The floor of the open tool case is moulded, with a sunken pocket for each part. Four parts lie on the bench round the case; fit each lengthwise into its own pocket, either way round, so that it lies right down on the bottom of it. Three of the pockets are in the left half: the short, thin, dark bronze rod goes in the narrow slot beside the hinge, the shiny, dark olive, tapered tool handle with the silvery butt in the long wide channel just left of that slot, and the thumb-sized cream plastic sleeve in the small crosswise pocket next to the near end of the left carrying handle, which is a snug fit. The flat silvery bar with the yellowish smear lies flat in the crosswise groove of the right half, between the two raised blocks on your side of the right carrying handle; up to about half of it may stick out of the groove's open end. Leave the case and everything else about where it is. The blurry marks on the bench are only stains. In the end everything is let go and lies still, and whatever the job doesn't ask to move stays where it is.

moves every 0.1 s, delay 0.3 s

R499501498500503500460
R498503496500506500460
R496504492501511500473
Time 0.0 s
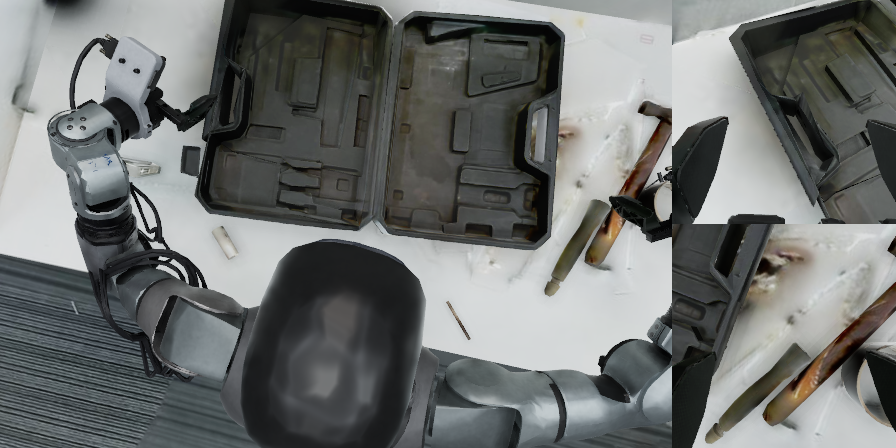C585 R598658278482585549597506525082e578626223 L449656315549559565580498441082e429652254

R494504490503515500492
R492506486504519500500e499511476
R490505484505521500500e497516478
R488506478505522500500
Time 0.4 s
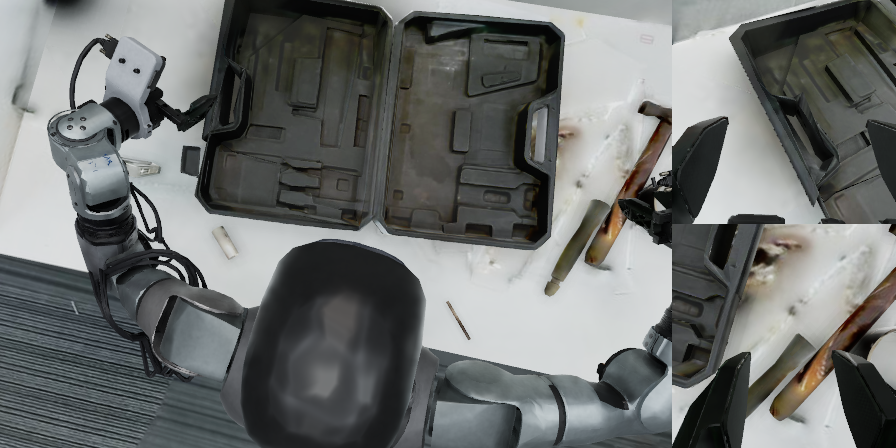C585 R597661275486586549598507517043e578628219 L449656315549559565580498441082e429652254

R487508474505522500500
R488510469505520499500
R485510469505516499500
R483509474506512500500
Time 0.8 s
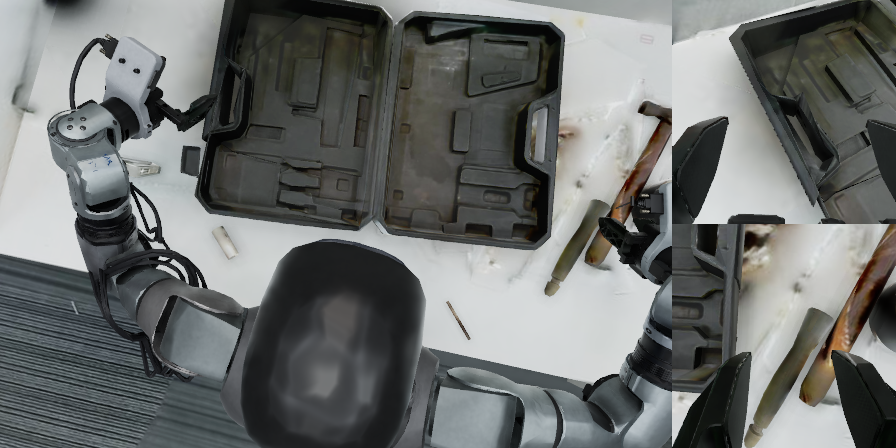C585 R594666267498585553599508492043e576635210 L449656315549559565580498441082e429652254

R489502487505506500500
R494505494504510499500
R498510496503516497500
R495516498503517499500
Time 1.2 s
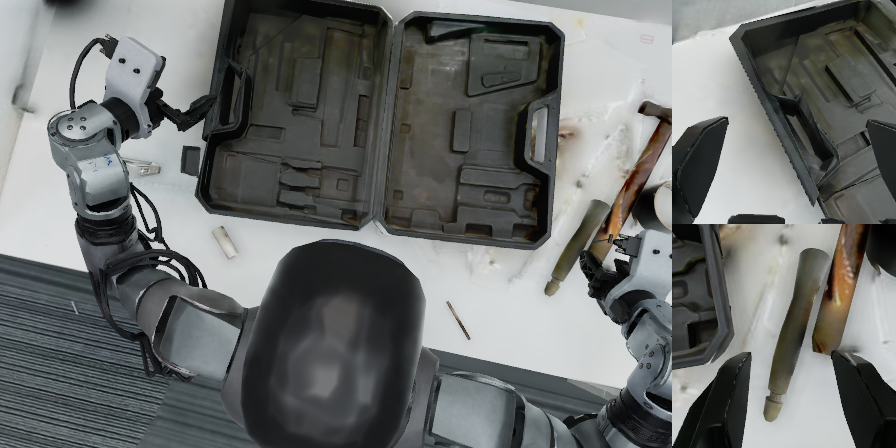C585 R589672256509582556596508472043e571642199 L449656315549559565580498441082e429652254

R497515499502513499500
R499514501501510499500e492504491
R498510500500506500500e497494487
R497508501
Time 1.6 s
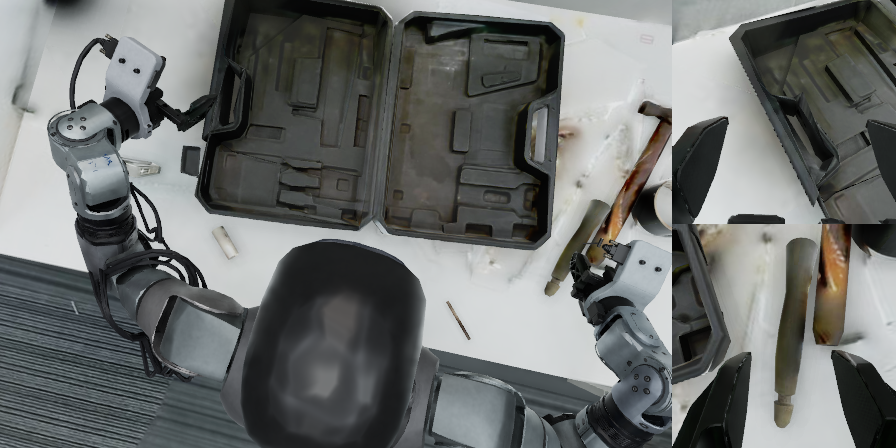C585 R589675255521580556590507456043e567647197 L449656315549559565580498441082e429652254

R497507502501501500500
R498510500
R499511498499502500500e499495492
R499511498e500493491
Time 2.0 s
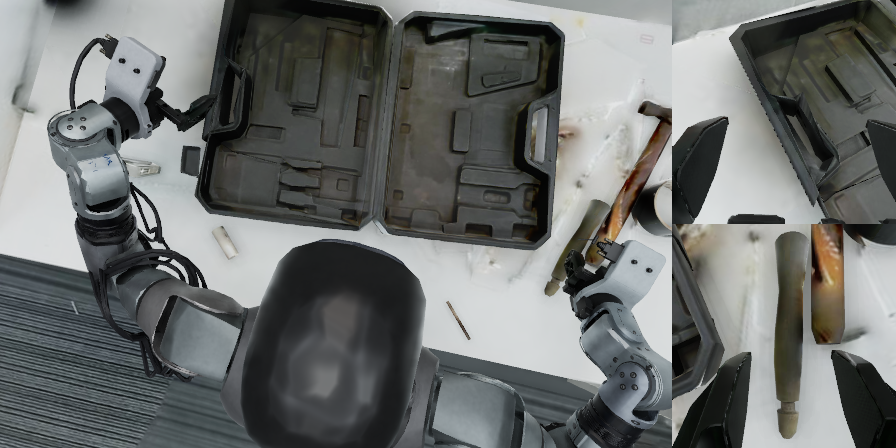C585 R589678256526579555586507450043e565648195 L449656315549559565580498441082e429652254

R499509499
R498506500
R500504497
R499503497
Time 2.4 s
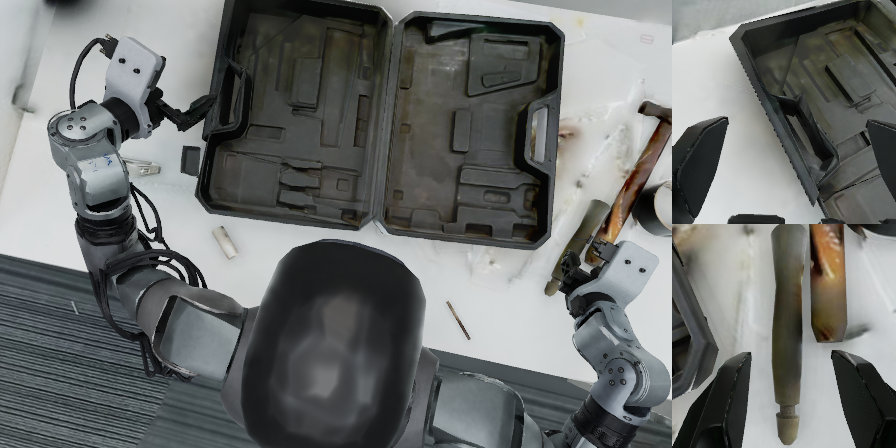C585 R588681256527579555586506449043e565647193 L449656315549559565580498441082e429652254

R499503497
R499503497
R499502497
R499502497
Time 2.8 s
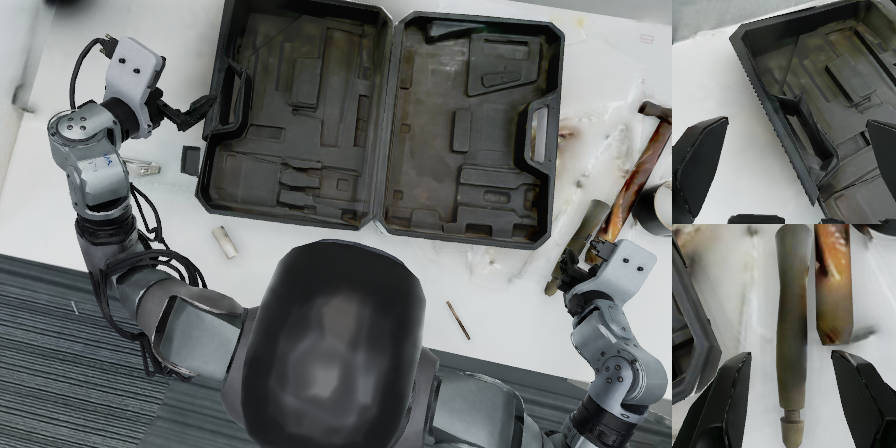C585 R588682256527579555586507449043e565647193 L449656315549559565580498441082e429652254

R499502497
R499502497
R499503497
R499502498
R499502498
R499502498
R499502498
R499502498
R499502498
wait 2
R499506499
R498512498500501500500
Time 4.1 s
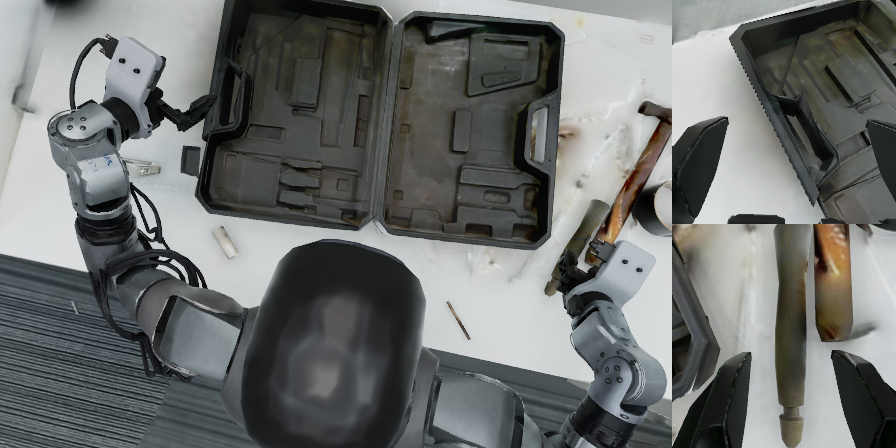C585 R588682256527579555585507448043e564647193 L449656315549559565580498441082e429652254

R499516498
R499517498499501499500
R500512499
R500511498
R500510499
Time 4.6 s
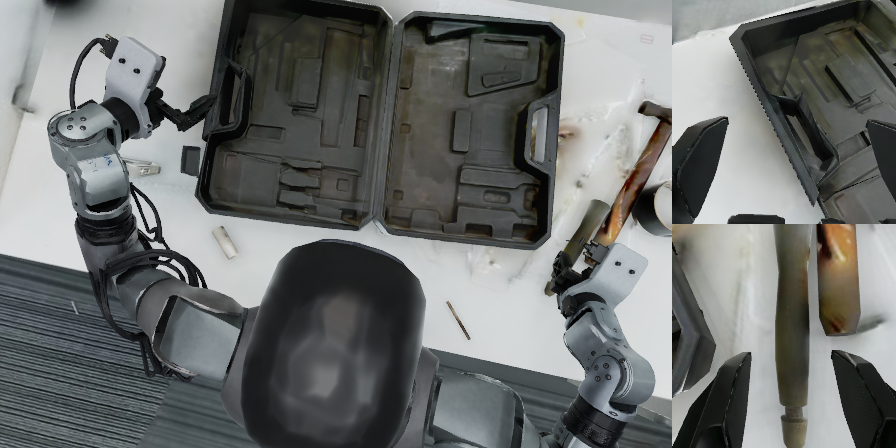C585 R588686255527579555585507448043e563649192 L449656315549559565580498441082e429652254

R500511499
R500509499
R500508499
R500508499
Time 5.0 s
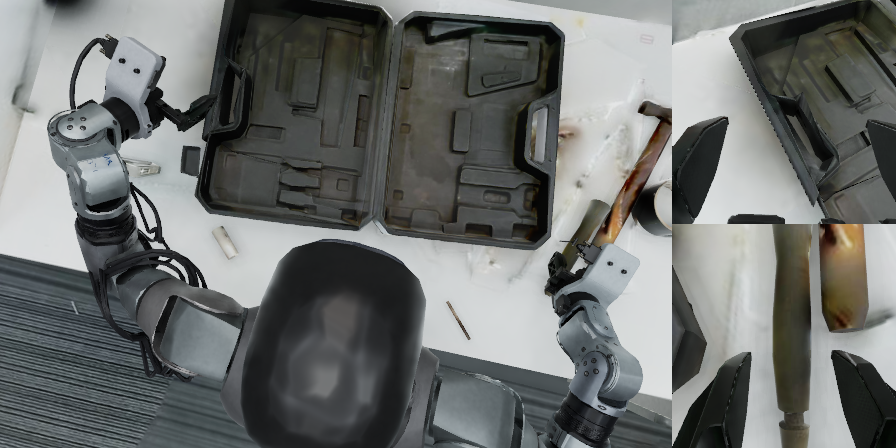C585 R588689255528579554585506447043e562650192 L449656315549559565580498441082e429652254

R500507499
R500506499
R500505499
R499504499500500500460
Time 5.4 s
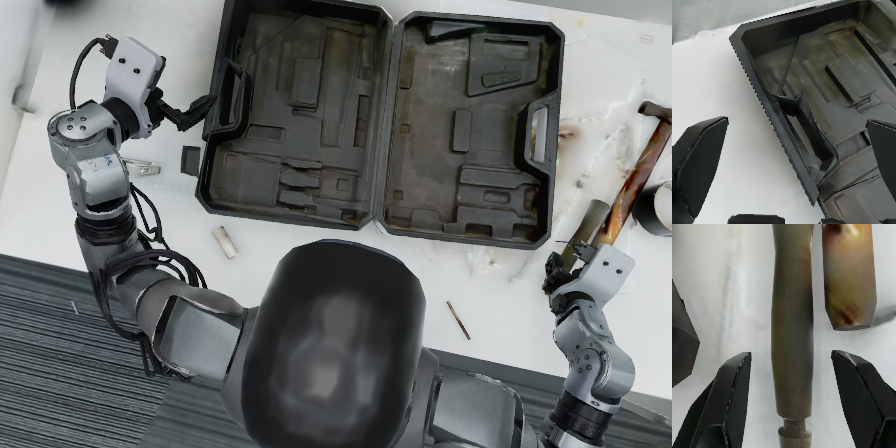C585 R588692255528579554585506447043e561650192 L449656315549559565580498441082e429652254

R499502499500501500460
R499501499500500500471
R499501499500500500477
R499501499500500500477
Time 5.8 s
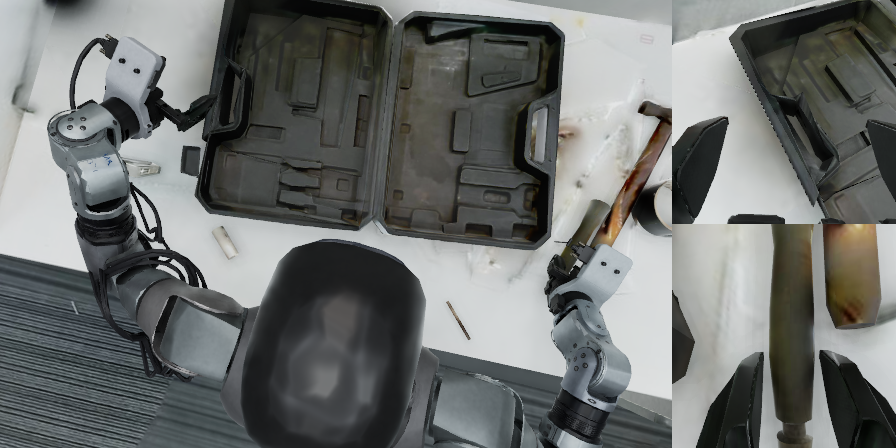C585 R588693255528579554585506447027e561651192 L449656315549559565580498441082e429652254

R500501499500500500477
hold
hold
hold
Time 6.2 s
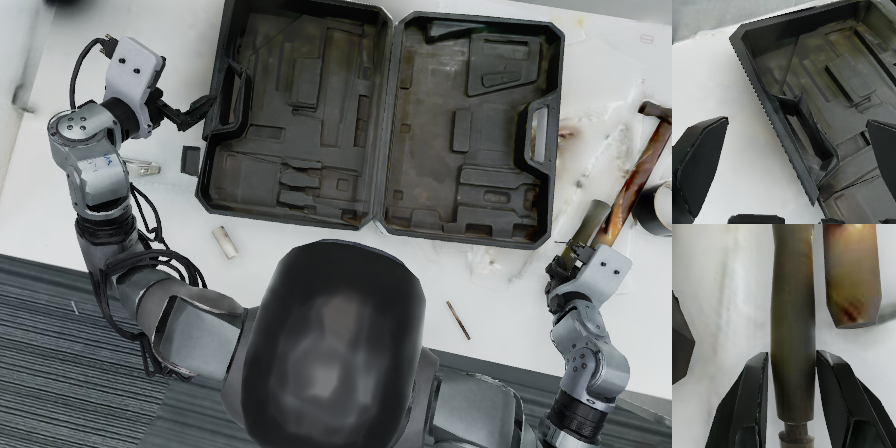C585 R588693255528579555584507447024e560651192 L449656315549559565580498441082e429652254

hold
R500492499
R500484499
R497467504501498499490
R496454511505497498490
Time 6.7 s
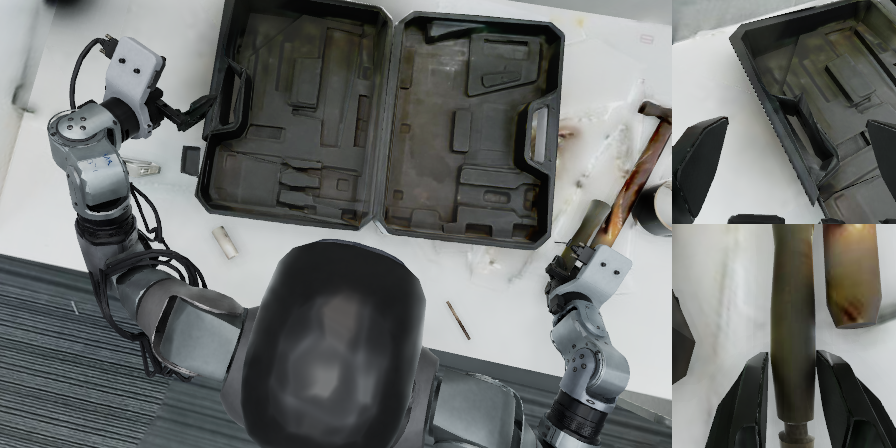C585 R588693255528579554584506447024e561650192 L449656315549559565580498441082e429652254

R485450526510492496490
R476452538514488495490
R472464541514487495490
R472476537511489496490
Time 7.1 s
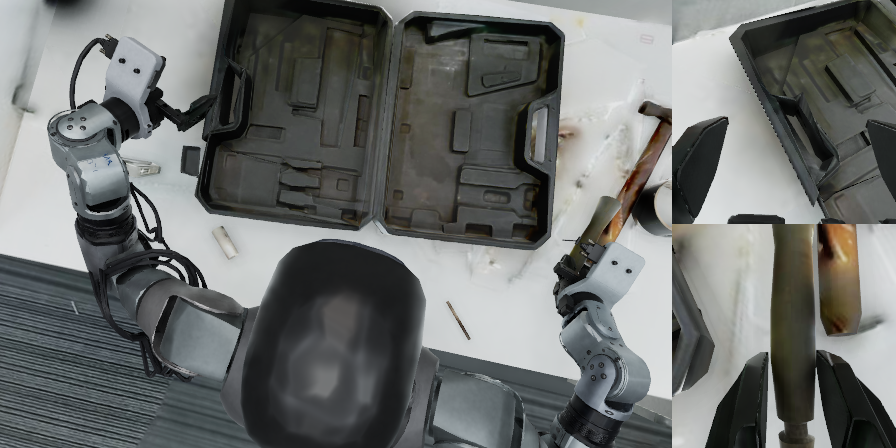C585 R587683256529578555586505448024e563649193 L449656315549559565580498441082e429652254

R471486533508490498490
R479491523506493499490
R478494522504494499490
R475495525503495499490
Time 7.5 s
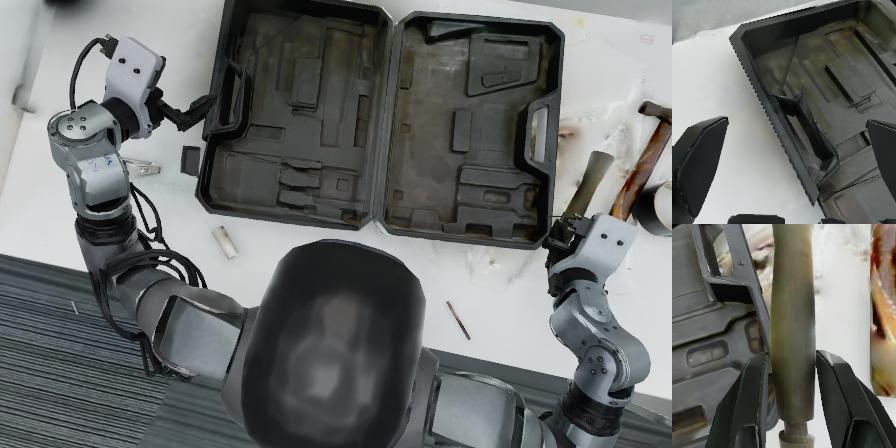C585 R579672269524568570592506462024e566650199 L449656315549559565580498441082e429652254

R468493531503493499490
R475497520501495501490
R475499518499496501490
R472499521498496500490
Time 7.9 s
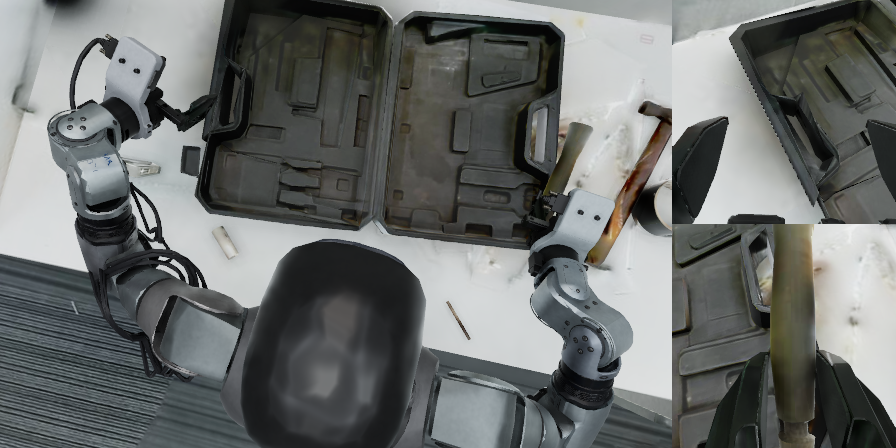C585 R570669280520563575595506470024e567652207 L449656315549559565580498441082e429652254

R464498528498494501490
R474501518497496501490
R474503516496497501490
R471501519496497500490
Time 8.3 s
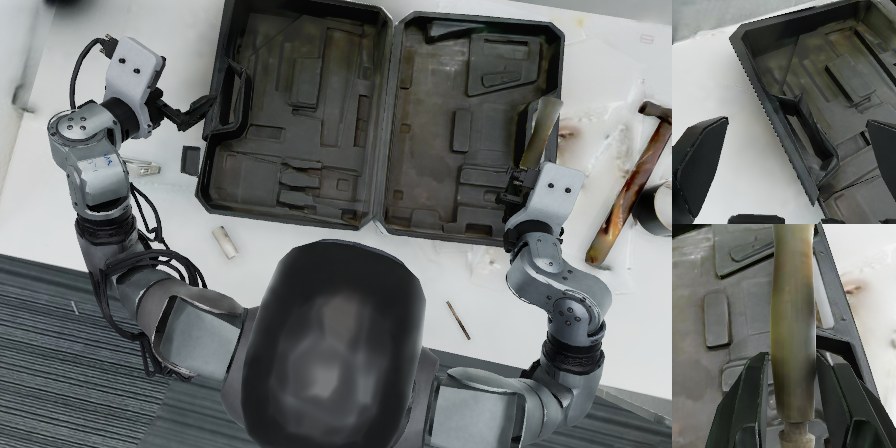C585 R561668287517563576597505474024e567653217 L449656315549559565580498441082e429652254

R462499525496496500490
R474501516496497500490
R473503514495497500490e494494525
R471502517495498499490e492492529
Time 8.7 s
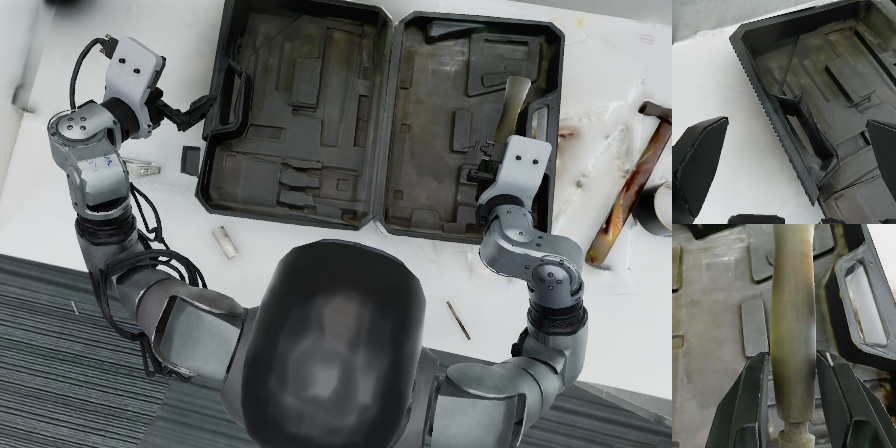C585 R551668294515566573597504477024e565654228 L449656315549559564580498441082e429652254

R461500523495497500490
R472502515496498501490
R473503514496498500490
R471501517496498499490
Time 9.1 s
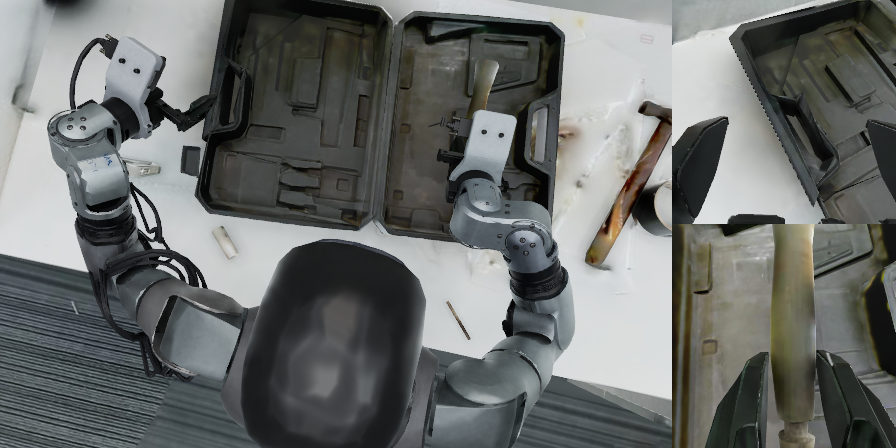C585 R543669299514570570598502479024e562652237 L449656315549559564580498441082e429652254

R461499522497496500490
R476500515498498499490
R475501514498499499490
R470500516499498499490
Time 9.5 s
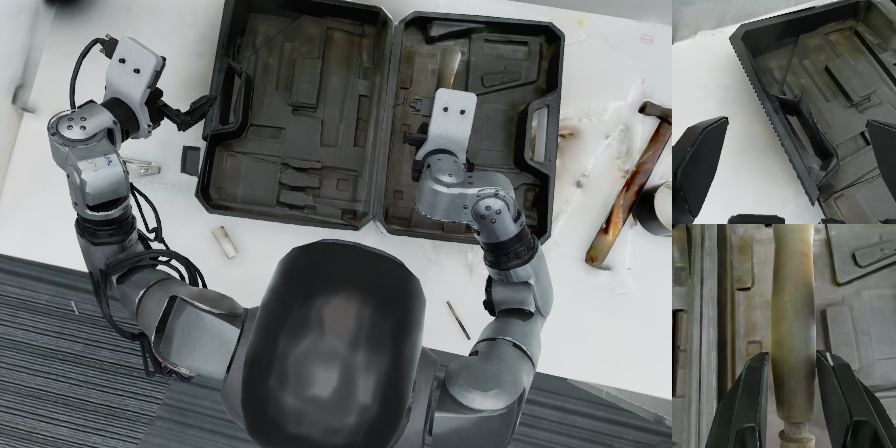C585 R530671305510575565598502482024e554651246 L449656315549559564580498441082e429652254

R460500520499497500490
R474499514
R473500514500498499490
R469501515501497499490
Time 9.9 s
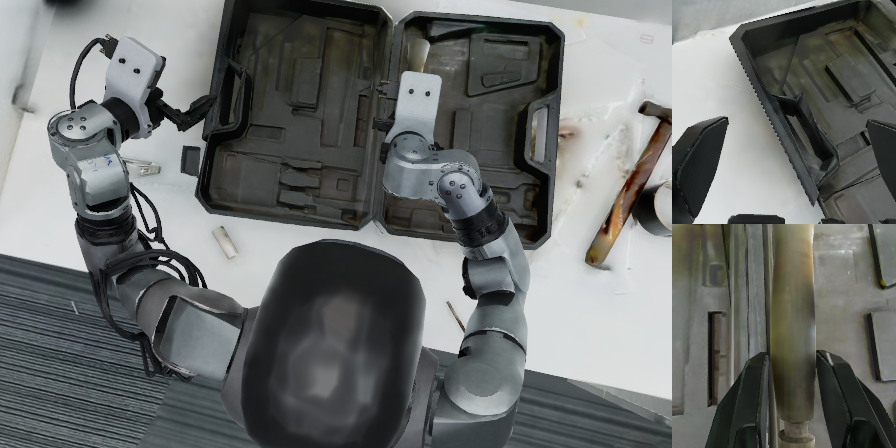C585 R522673309509578562599501484024e547650252 L449656315549559564580498441082e429652254

R460501517501496500490
R473500513e475492509
R477500511502498500490e478493506
R479500510502498500490
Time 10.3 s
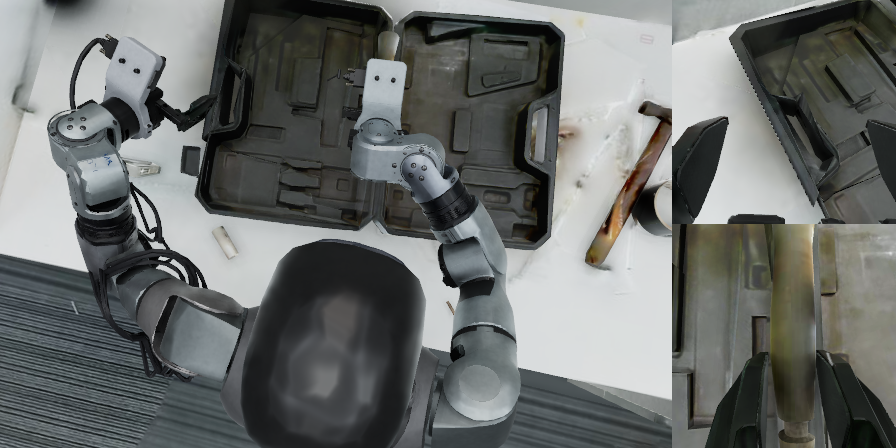C585 R512676313508579560599501486024e540648256 L449656315549559564580498441082e429652254

R479499510503498500490
R481497510503498500490
R482496508503497500490
R487494507503498499490
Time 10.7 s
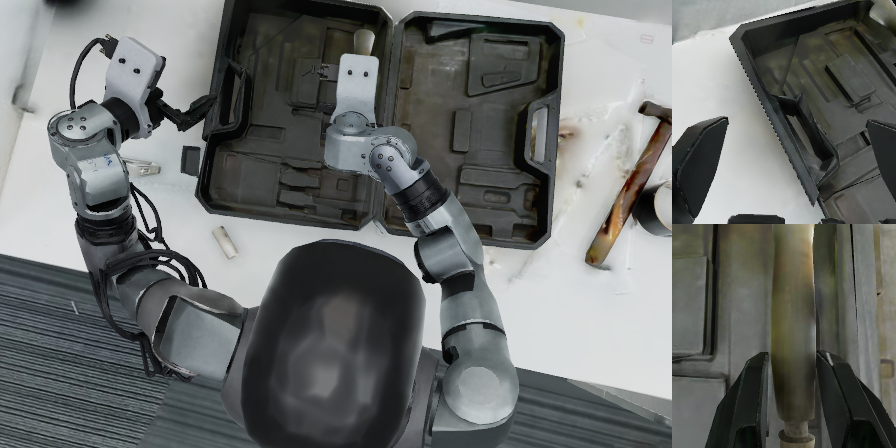C585 R504680315507581559599501486024e532646258 L449656315549559564580498441082e429652254

R489495506503498499490
R490495506504498499490
R488496506504497500490
R488496505504497500490
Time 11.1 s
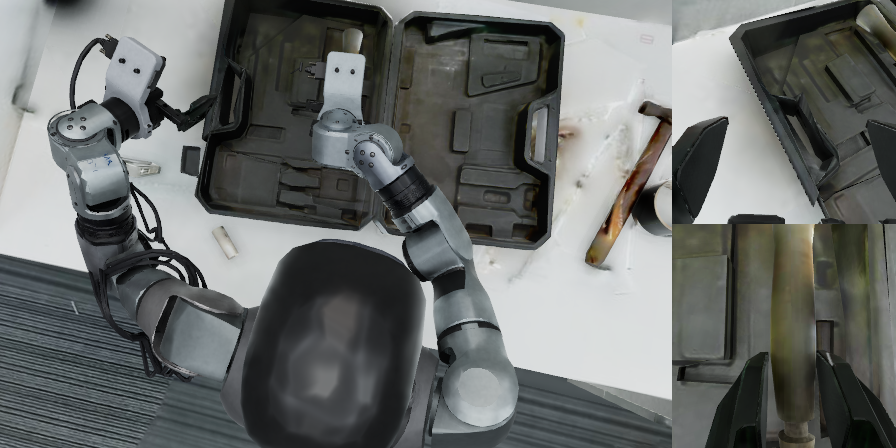C585 R501681316506581559599502487024e529644259 L449656315549559564580498441082e429652254

R488496505504497500490
R490494506504498499490
R492492505503498499490
R493491505503498499490
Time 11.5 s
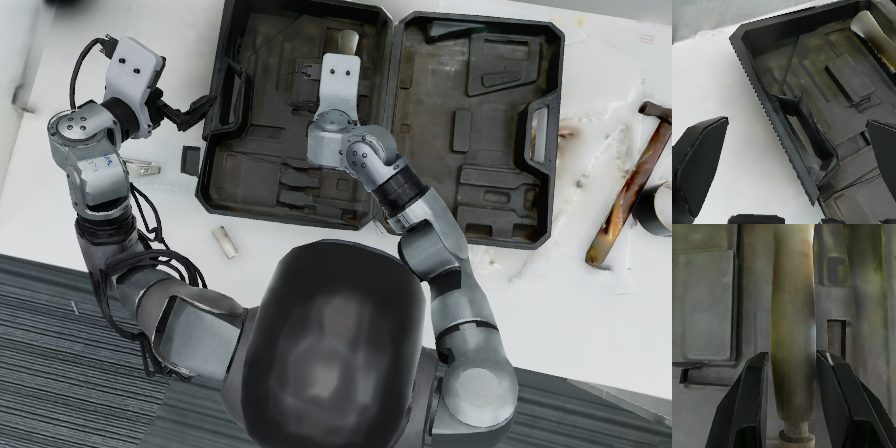C585 R499684317506581559599502487024e527644259 L449656315549559564580498441082e429652254

R493490504504497500490
R493490504504497500490
R492489504504497500490
R494490504503498499490
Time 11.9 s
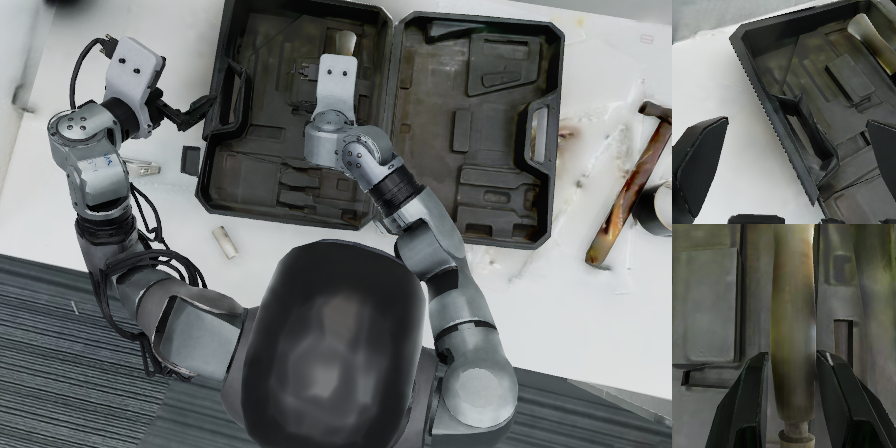C585 R498684317506581559599502487024e527644259 L449656315549559564580498441082e429652254

R494490504503498499490
R494490504503498499490
R493489504504498500490
R493489504504498500490
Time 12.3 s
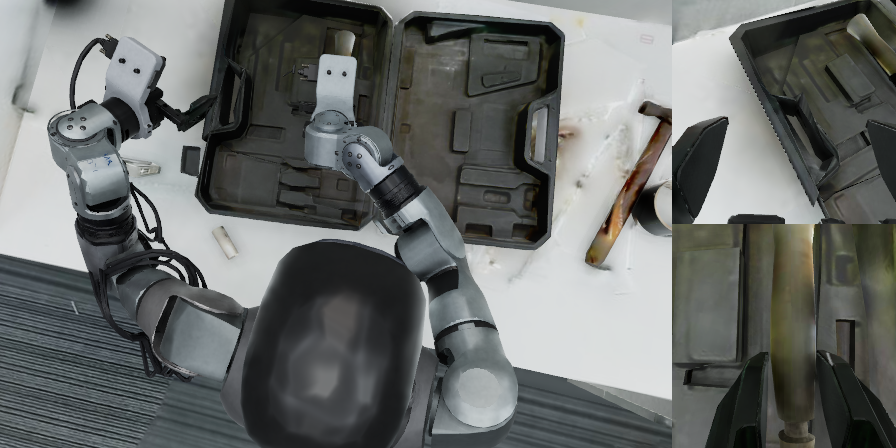C585 R498684317506581559599502488024e527644259 L449656315549559564580498441082e429652254

R493489504504497500490
R494490504503498499490
R493490504503498499490
R494491504503498499490
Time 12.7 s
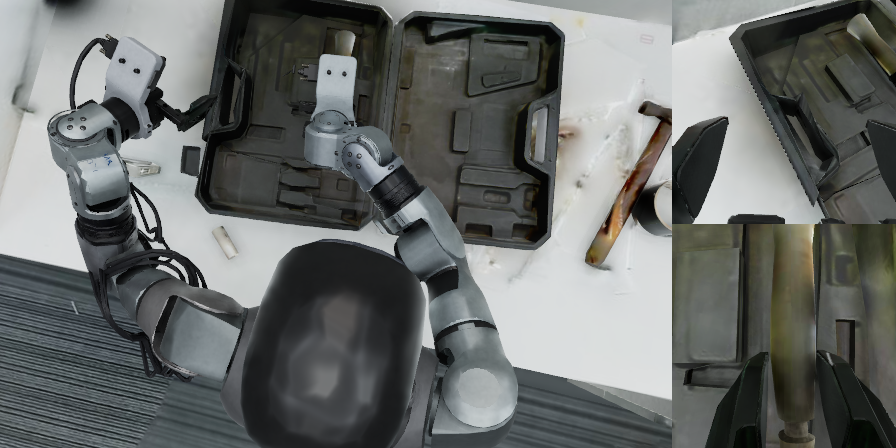C585 R498684317506580559599502488024e527644259 L449656315549559564580498441082e429652254

R494490504504498500490
R493489504504497500490
R493489504504497500490
R494490504503498499490
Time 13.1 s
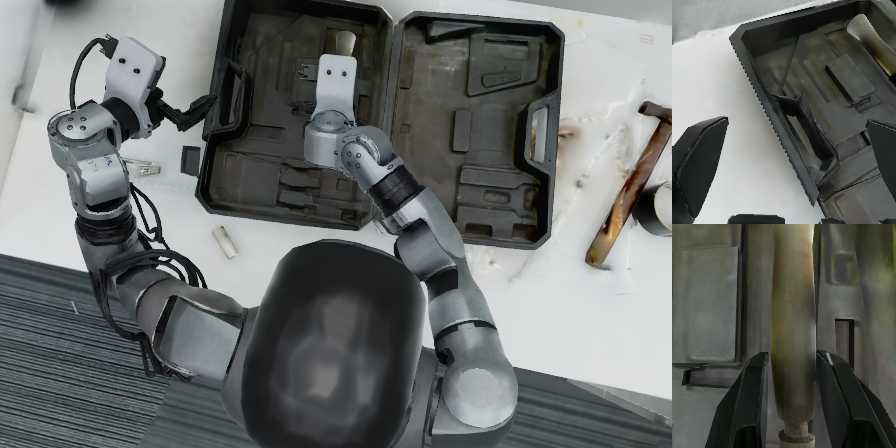C585 R498685317506581559599502487024e527644259 L449656315549559564580498441082e429652254

R494490504503498499490
R495490504503498499490
R494490504503498500490
R493489504504497500490
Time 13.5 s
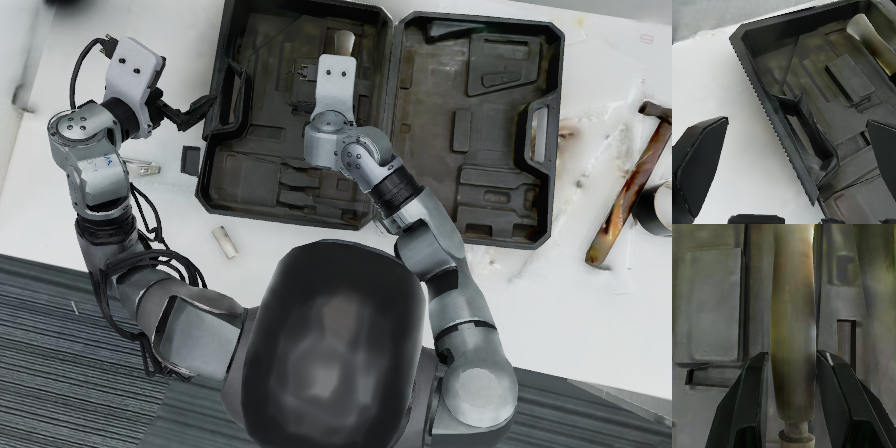C585 R498684317506581559599502487024e527644259 L449656315549559564580498441082e429652254

R493489504504497500490
R493489504504497500490
R494491504503498499490
R495491504503498499490
R496493503
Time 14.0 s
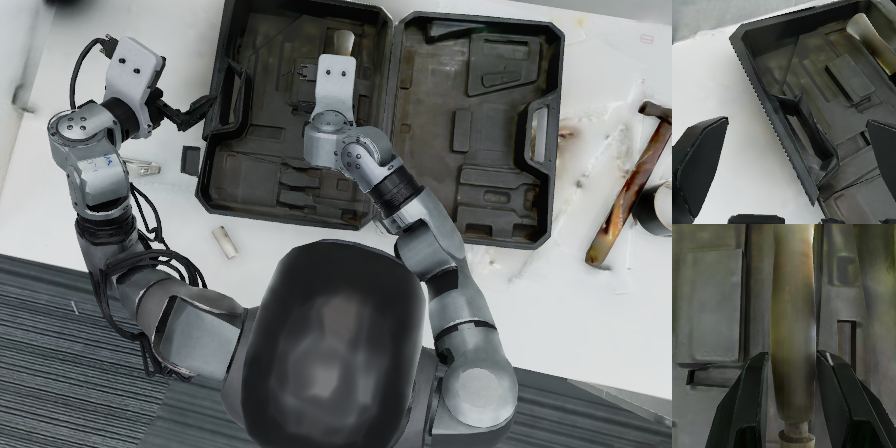C585 R498684317505580559599502488024e527644259 L449656315549559564580498441082e429652254

R496493503
R496493503
R495496502
R494499502503499500490
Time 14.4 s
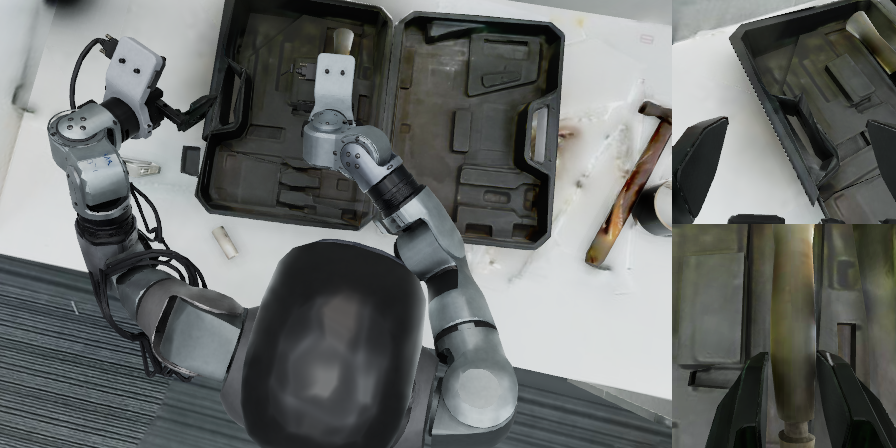C585 R497684317506580560599502488024e526644259 L449656315549559564580498441082e429652254

R494501503503499500490
R494503503503499500490
R495502503503499499490
R495502503
R495503503
R495503503
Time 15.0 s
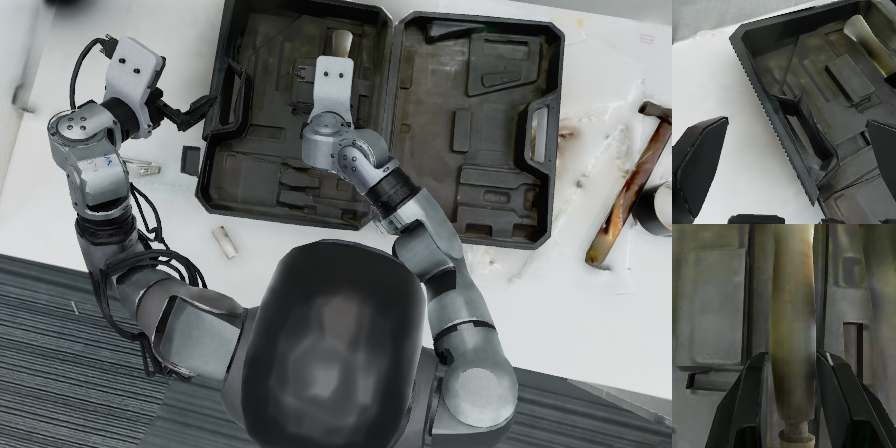C585 R497686318506579561599502488024e526644258 L449656315549559564580498441082e429652254

R495503502
R496503502
R496501502
R496501502
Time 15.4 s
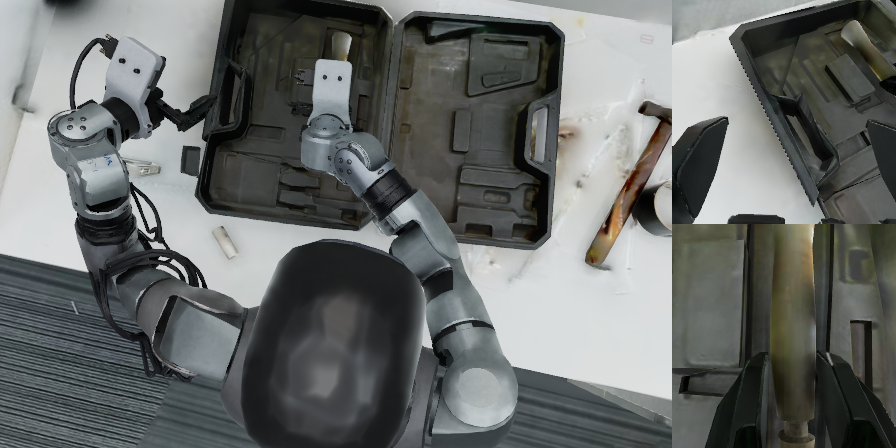C585 R497689318506579561599502488024e525645258 L449656315549559564580498441082e429652254

R495501502
R496501502
R496500503
R496500502
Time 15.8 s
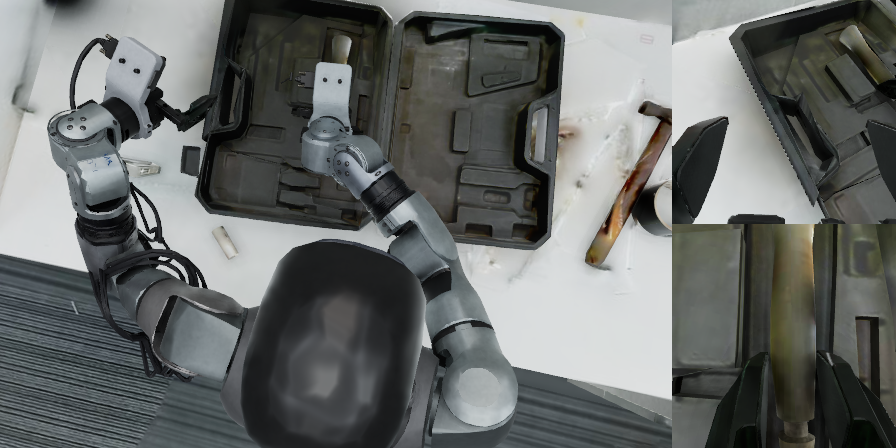C585 R497690318506579561599502488024e524645257 L449656315549559564580498441082e429652254

R496499502
R496499501
R497500500
R500500500500500500490
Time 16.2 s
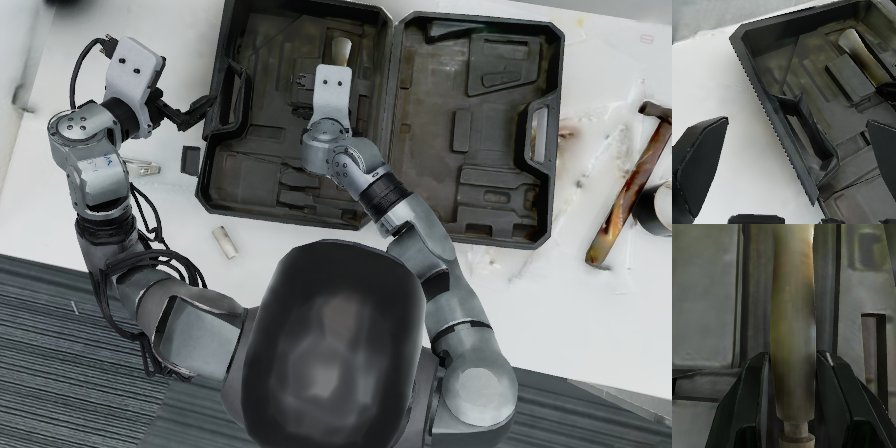C585 R497692318506579561599502488024e524645257 L449656315549559564580498441082e429652254

hold
hold
hold
R499500500500500500514
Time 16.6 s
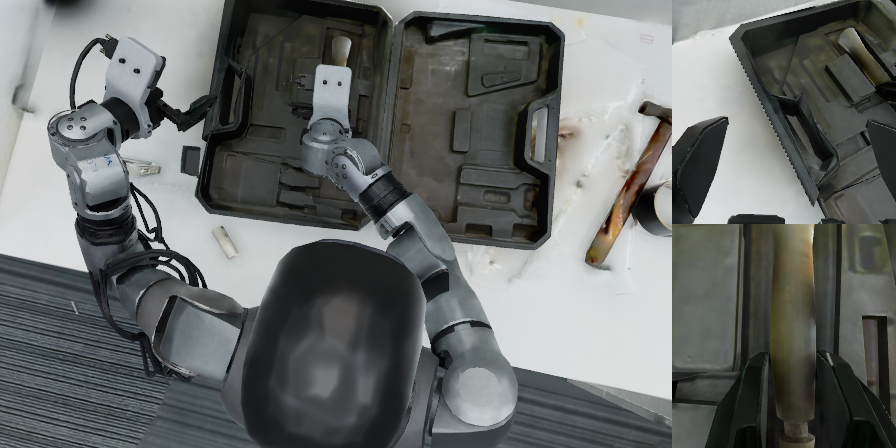C585 R497692318506578562599502488024e524646257 L449656315549559564580498441082e429652254

R499500500500499500508
R499500500500500500506
hold
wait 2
R502491500
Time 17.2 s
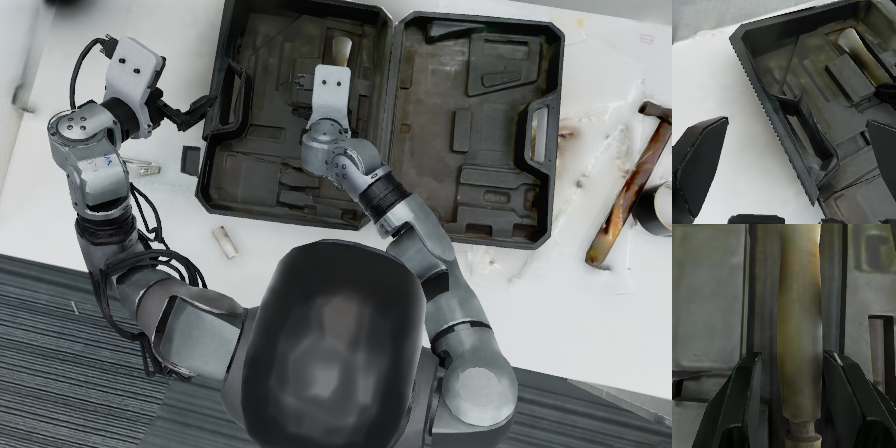C585 R496692318505578562599504488031e524646257 L449656315549559564580498441082e429652254

R501483500
R505468498501497501500
R505458495502493504500
R509459488503486509492
R511466480504481512492
R517475476506480514494
